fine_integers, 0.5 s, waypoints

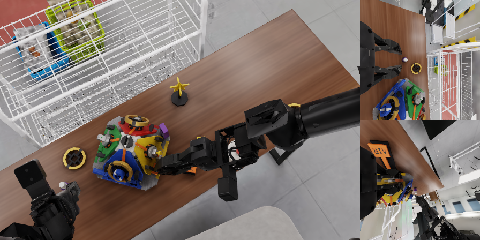R 376 -19 123, 30 81 -51, 41 37 83, 9. L 453 224 140, 50 -2 -87, -4 -100 0, 38. Camera 152 51 1089, 31 -18 -93, -51 -86 0
37622,-1851,12255,8054,25585,15304,937,45258,22400,13965,30235,-559,8065,3778

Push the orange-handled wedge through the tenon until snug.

38217,-2533,12303,7947,25774,15422,0,45246,22395,13958,30229,-577,8049,3800
